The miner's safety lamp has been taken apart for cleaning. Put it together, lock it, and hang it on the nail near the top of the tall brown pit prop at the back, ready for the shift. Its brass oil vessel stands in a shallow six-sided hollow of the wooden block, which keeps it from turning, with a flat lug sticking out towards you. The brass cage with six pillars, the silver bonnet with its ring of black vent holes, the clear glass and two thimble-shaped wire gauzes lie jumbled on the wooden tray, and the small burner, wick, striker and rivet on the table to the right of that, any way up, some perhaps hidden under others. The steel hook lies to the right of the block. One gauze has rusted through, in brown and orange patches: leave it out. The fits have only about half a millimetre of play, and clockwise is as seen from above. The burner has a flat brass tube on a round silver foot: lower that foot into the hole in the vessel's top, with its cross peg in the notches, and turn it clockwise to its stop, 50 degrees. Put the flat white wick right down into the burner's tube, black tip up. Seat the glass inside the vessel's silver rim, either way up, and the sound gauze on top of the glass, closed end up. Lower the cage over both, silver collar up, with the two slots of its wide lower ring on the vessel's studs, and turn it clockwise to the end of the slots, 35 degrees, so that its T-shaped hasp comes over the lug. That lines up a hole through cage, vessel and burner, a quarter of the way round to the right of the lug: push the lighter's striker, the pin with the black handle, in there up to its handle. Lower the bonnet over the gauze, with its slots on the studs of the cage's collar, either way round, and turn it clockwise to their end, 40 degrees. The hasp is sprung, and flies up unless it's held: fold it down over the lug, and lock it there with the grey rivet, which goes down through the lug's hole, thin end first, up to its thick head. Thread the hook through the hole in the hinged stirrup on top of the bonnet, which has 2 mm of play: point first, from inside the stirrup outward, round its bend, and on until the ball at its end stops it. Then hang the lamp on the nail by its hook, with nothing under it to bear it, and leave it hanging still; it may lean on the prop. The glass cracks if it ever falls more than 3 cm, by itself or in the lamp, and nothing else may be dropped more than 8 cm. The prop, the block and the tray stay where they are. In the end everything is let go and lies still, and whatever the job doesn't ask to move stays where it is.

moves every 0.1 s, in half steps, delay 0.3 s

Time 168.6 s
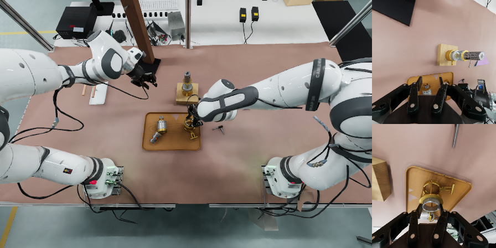C570 R500712328453586483532499405052e604579293 L449682372541591500591459501052e380567274

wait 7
R500492500
R500486500
R500470500
R500454500
R500430500
R499410502
R496378491486498501490
R491356479471498502490
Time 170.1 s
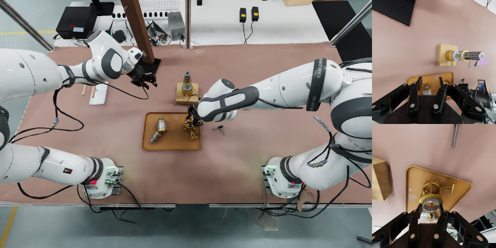C570 R500710328452586483533499406052e605578291 L449682372541591500591459501052e380567274

R485336485459496505490
R480326498455496507490
R475326520457496508490
R472332537459498507490
